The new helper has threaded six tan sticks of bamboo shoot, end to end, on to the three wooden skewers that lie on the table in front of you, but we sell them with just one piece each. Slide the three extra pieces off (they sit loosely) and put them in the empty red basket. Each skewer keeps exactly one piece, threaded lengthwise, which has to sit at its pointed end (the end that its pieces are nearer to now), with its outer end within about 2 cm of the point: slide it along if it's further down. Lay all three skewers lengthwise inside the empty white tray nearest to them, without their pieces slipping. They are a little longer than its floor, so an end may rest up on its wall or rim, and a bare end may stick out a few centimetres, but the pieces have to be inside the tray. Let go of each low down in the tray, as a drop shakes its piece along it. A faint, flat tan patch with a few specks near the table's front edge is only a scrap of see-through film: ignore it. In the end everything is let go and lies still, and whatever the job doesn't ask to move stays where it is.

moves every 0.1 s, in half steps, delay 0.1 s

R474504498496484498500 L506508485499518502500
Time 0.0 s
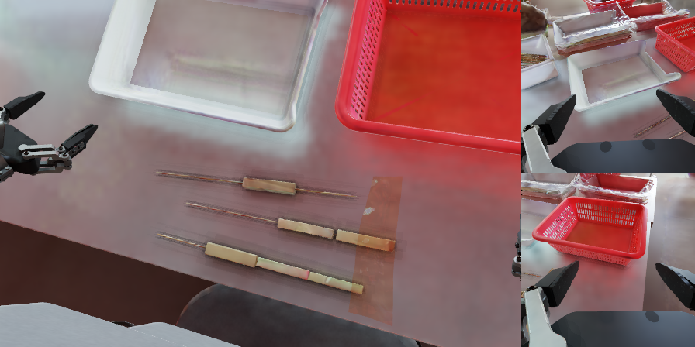C573 R550663269498559581600500503101e504623131 L393661308544557569585497448101e356618166

R449506494494468495500 L511516470499538506500
R435510491490458493500e584450481 L503524463497544510500
R429514490489454492500e597448488 L505526460497548510500
R423514487489452492500 L505526460497548510500e422460554
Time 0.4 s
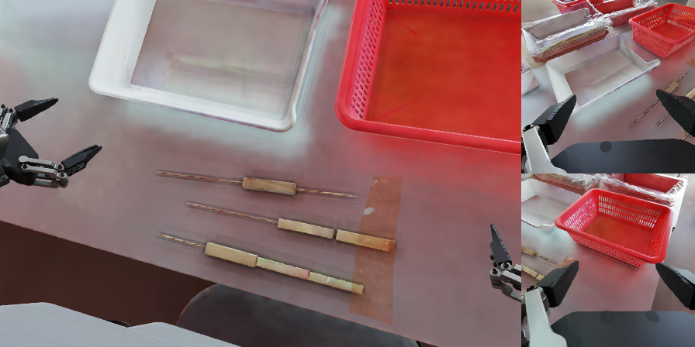C573 R539663269482563576596496526101e515617129 L396664302559559555568500426101e345612172

R425514488489452492500 L505528460495548509500
R424512489489452492500 L506528458495550509500
R424510489491452491500 L505526460498550508500
R423506491491452491500 L509524462498548508500
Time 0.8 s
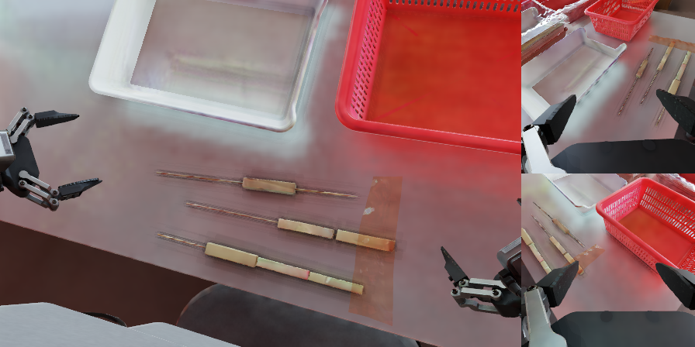C573 R523666266462570560581494558101e535611132 L398668294572564529536502407101e330606184

R423508491490452493500 L509524462498548508500
R423508491490452493500 L512524461498550508500
R424510489489452490500e618464594 L511524463498550508500
R424508489491450491500e623454614 L510520464496544507500e457456595
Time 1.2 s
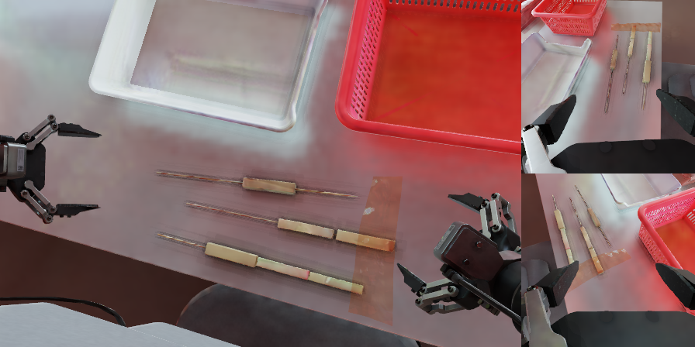C573 R507668265449577539556495583101e556606145 L401673286573568501500502400101e321601200

R422508489490450493500 L508518468496540507500e462450593
R437508492490458493500 L504514480498522504500
R452508493493466492500 L499506493
R477506497496482495500 Le496488507
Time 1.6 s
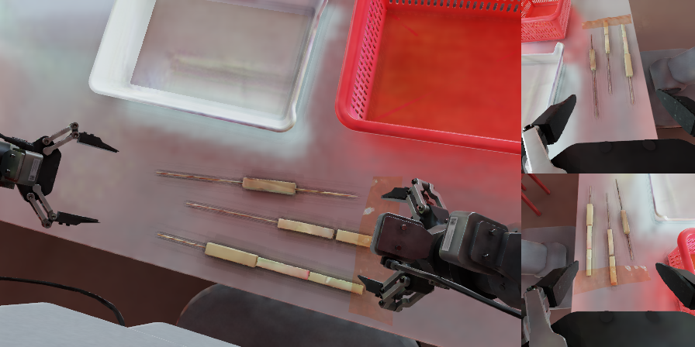C573 R492669262444581516527499596101e578596169 L402675281570570485478500402101e315594215

R495502502 Le496486507
R503502504e504492505
Re504490502
hold
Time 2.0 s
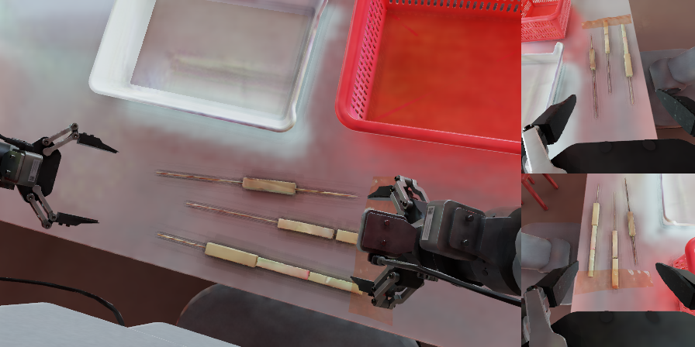C573 R490670262444582512522500598101e580596176 L402676281570570485478500402101e314593215

hold
hold
R492516503501500498492 L522514496500500500492
R481530506501500498492 L544528494500500500492
R464548508500500500483 L572544484499502502479
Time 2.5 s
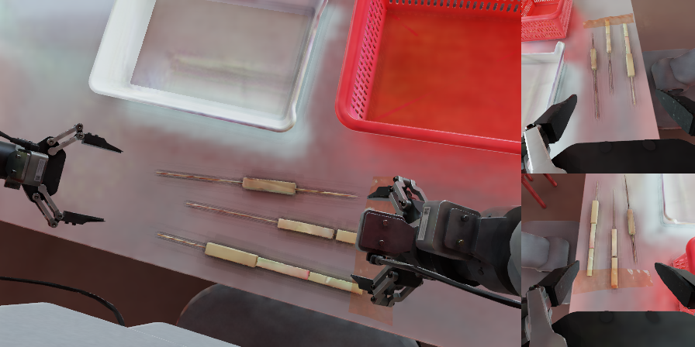C573 R489672263445583513522500598097e579599177 L405678281570570486479501402097e314592218

R458560512498500499487 L587554480499502502483
R451566511498500499479 L595556473498504499474
R452568513499500497485 L594558472498504499482
R451570511498500499478 L594558475498502499474
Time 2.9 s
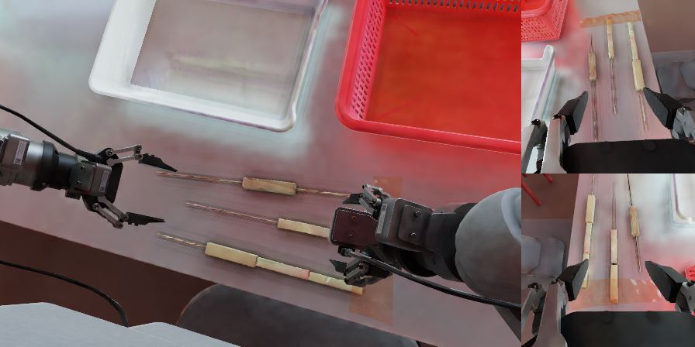C573 R481685265447584513522499598076e573615181 L421689278569571486479501402069e314595231

R451572511498500499484 L604554482499500497482
R456570511497500496479 L601552485499500497475
R457564509498500499486 L598550486499500497483
R469548508498502499487 L574540489499500497483
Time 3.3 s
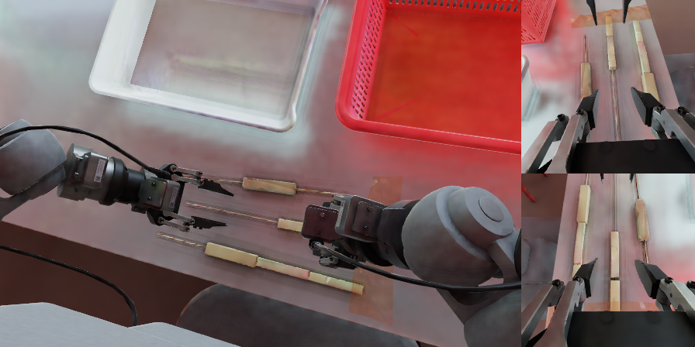C573 R472699268448584512522499598051e566628185 L440701275569571485479501402039e323617230

R478538504498502499492 L555530490499500497491
R488518505 L524516497500500500495
R497508501 L510504498
hold
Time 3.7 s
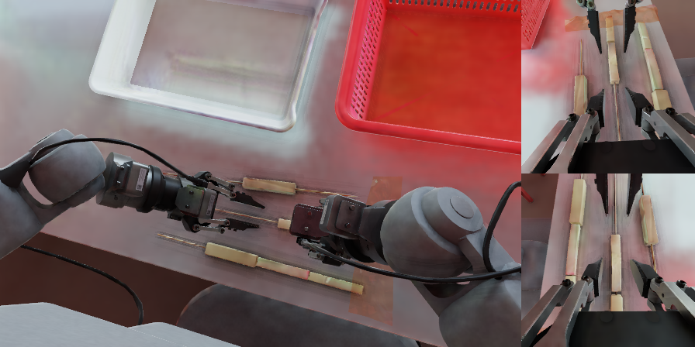C573 R468705268448585512522500597040e562633187 L450706273570570485478500402027e330627230

Re493506496
Re493506496
hold
hold
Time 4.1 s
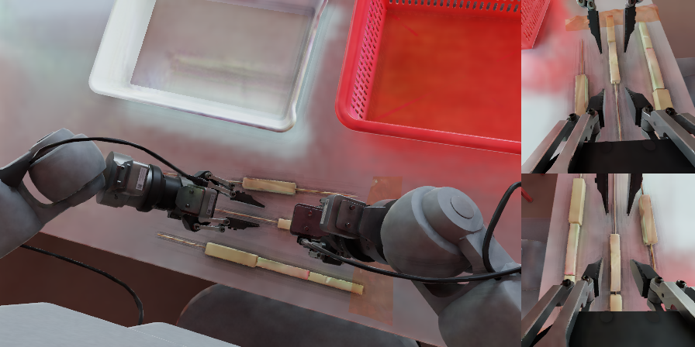C573 R468705269448585512522500597040e562633187 L450706273570570485478500402027e330627230

hold
R498504499 L500504500
R497508501 L500510500
R496512500 L501512498
R496514500 L503510499
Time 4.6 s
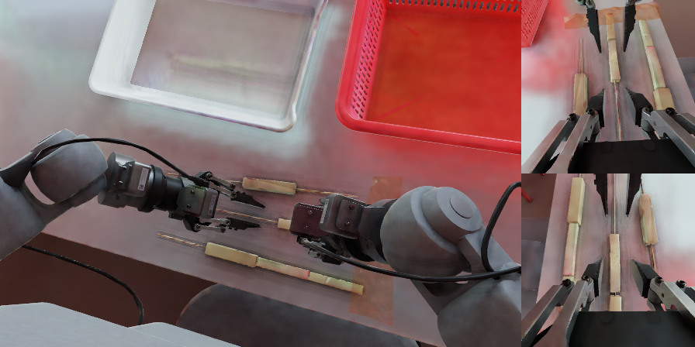C573 R468706269448585512523500597040e561634187 L450708273569570485478500402027e330628230

R496512500 L503510499
R496512498 L502510501
R498512499e483514493 L502512501
R498514499e482514491 L502512501
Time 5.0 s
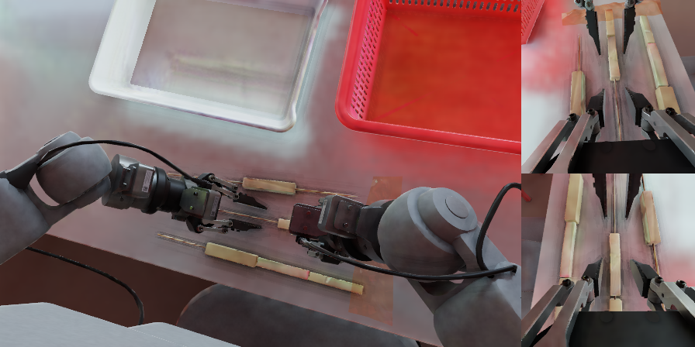C573 R467708269448585512522500597040e560635187 L450710273569570485478500402027e331629230

R500508500 L500506500
R503506499 L500506500
R500504500 L500510500
L500508500
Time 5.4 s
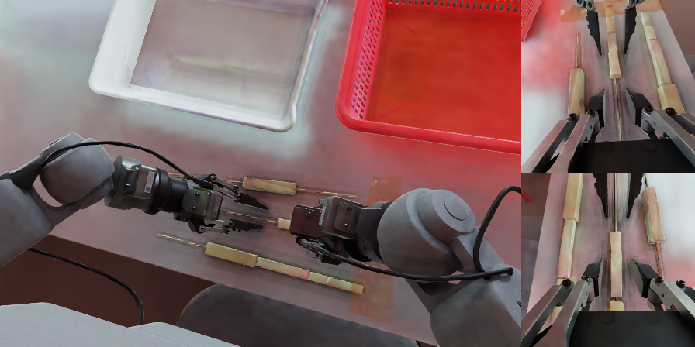C573 R467710269448585512522500597040e559636185 L450711273569570485478500402027e332629230

L502508501
L499512502
Re486510493 L496512500
L500500500500500500500
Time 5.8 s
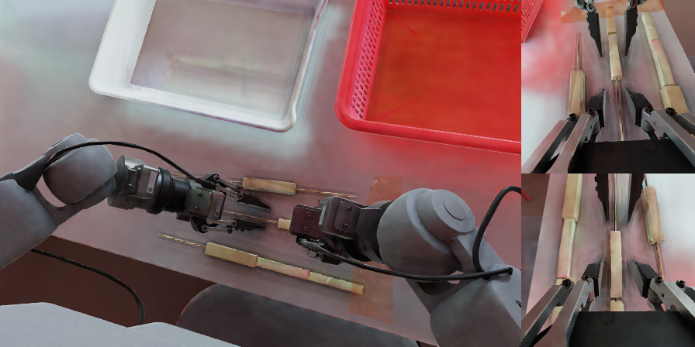C573 R467710269448585512522500597040e558637185 L451712273570569485478501402027e332630230

hold
L498500499
hold
R502502501 L495498497
R504504502499498497500 L490498497498502504500
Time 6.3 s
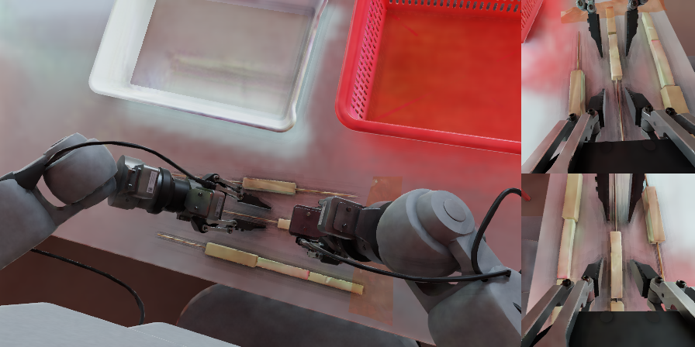C573 R467710269448585512522500597040e557637185 L451712273570569485478501402027e332630230

R502502501499498497467 L492498498498502504474
R499500502500500500467 L497498501499500502474
R498500499500500500479 L501498498500500500485
R498500499500500500494e488508489
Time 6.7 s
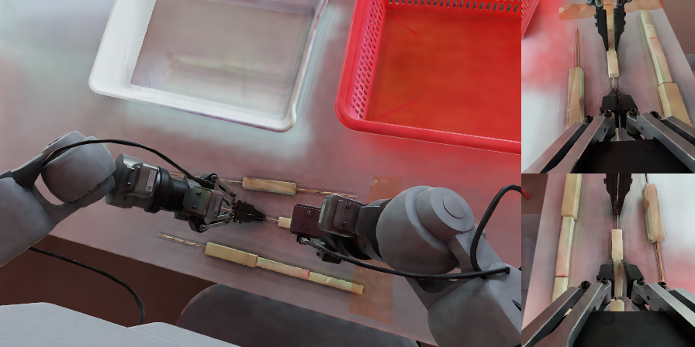C573 R467711269449585511522500598014e557637185 L450712273569571484478500403002e332629230

R523500494500500500494e497496476 L478498502
R549500488500500500495 L458498507
R564502486 L448500513
R560502489 L449502511
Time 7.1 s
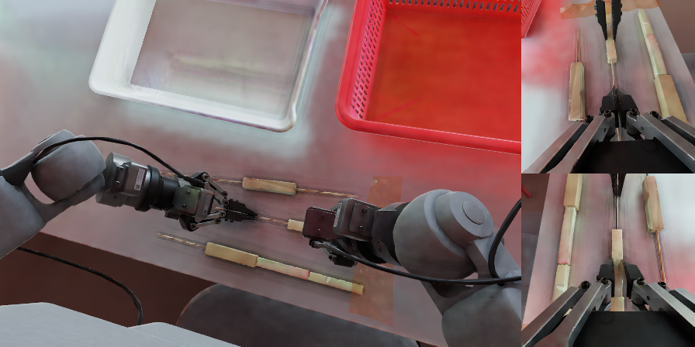C573 R473710268448585511521500598014e558636182 L445711274570570484477500403002e330627230

R535502494 L469502507
R515502497 L487504502
R501500498500500500519
R501500498500500500519
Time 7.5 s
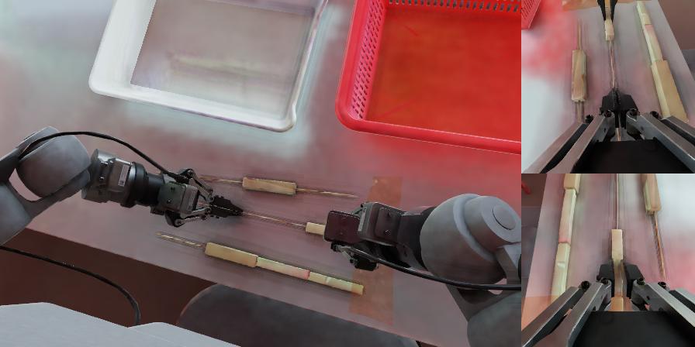C573 R478711267449585511522500598014e561632179 L440711275569570484477500403002e327624230

R501500498500500500514
hold
R526500493e500492482
R551498489e511476474
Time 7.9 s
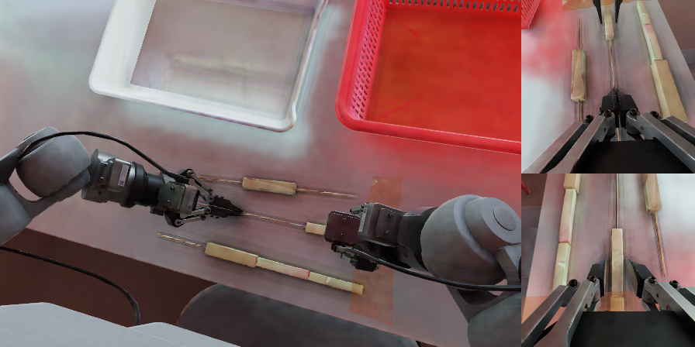C573 R479710266449585511522500598031e561631178 L440712275569570484478500403002e327624230

R580502486
R592504480
R584506483
R566504487
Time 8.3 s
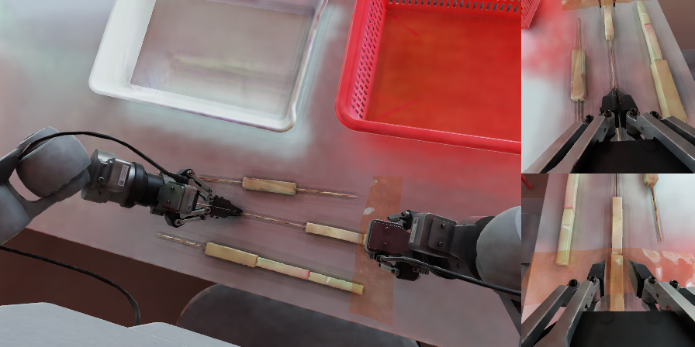C573 R494710263448585511521500598031e565624173 L440712275569570484478500403002e327624230

R533502493500500500476
R513502498500500500476
R501502498500502500484
R503502499500502500492
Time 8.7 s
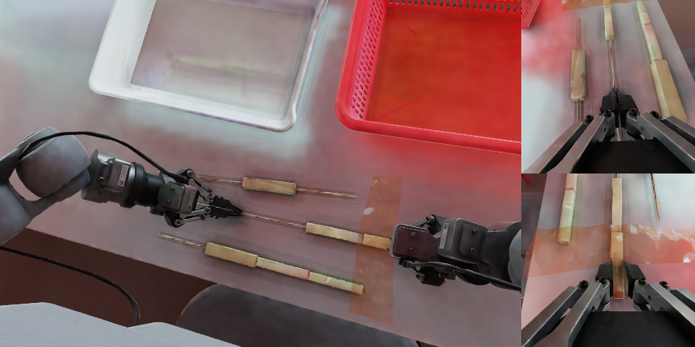C573 R500710262449585512521499598016e568619172 L440712275569570484478500403002e327624230

R524500492498500499492
R549498489498500499492
R548466491 L495470502
R533434493 L487440502
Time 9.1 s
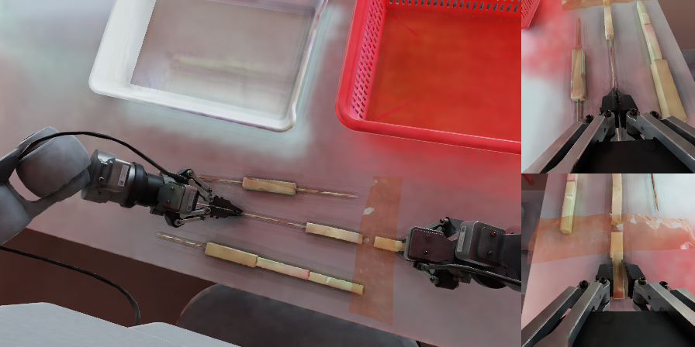C573 R505709261449585511522500598016e570615171 L440711275569570484478500403002e327623230

R514426499 L486430506
R507436499e513464489 L489434503
R501464498e503486490 L495462502
R500488500 L500486500
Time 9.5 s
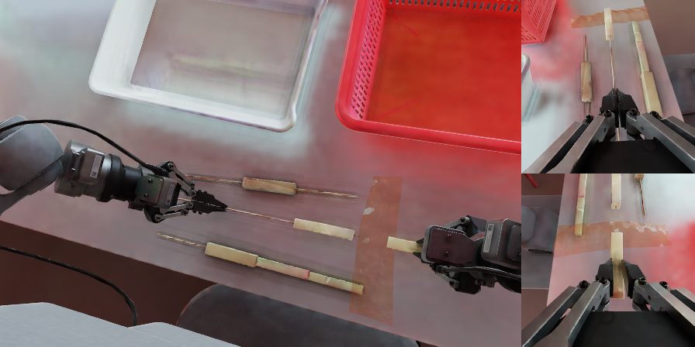C573 R509696260449585511522500598016e574606169 L437699276569570484478500403002e322616230

R498500499
hold
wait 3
R502482517 L486488522
R505462534 L471476541
